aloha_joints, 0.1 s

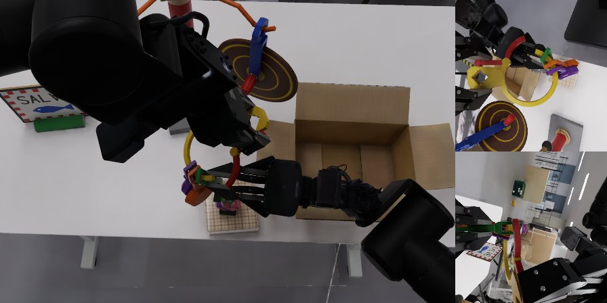R joints -23 -32 54 -90 -23 -24 39, 365 70 233, 4 100 0, 96 -4 28, 12. L joints -100 40 -86 -112 -72 -65 -13, 411 25 332, 21 -47 -86, 91 40 0, 45. Camera 137 33 861, 40 4 -91, 9 -100 0
[-1.739, 0.693, -1.507, -1.953, -1.261, -1.138, -0.221, 0.42, -0.407, -0.566, 0.944, -1.569, -0.399, -0.428, 0.685, 0.11]

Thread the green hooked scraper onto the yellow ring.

[-1.739, 0.693, -1.507, -1.953, -1.261, -1.138, -0.221, 0.00, -0.407, -0.566, 0.944, -1.569, -0.399, -0.428, 0.685, 0.31]
